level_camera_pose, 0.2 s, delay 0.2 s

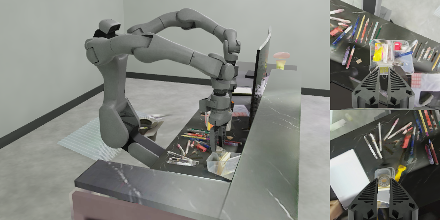R 226 687 1421, 1 100 0, 68 0 74, 44. L 346 675 1897, 0 100 0, -2 0 100, 29. Base. Camera 797, 0 34 94, 100 0 0
R557672605501600500568500574044 L586669724500600500498500600029 B500500500

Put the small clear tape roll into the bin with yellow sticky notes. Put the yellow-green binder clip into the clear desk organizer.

R556679605500600500567500574039 L586680724500600500498500600024
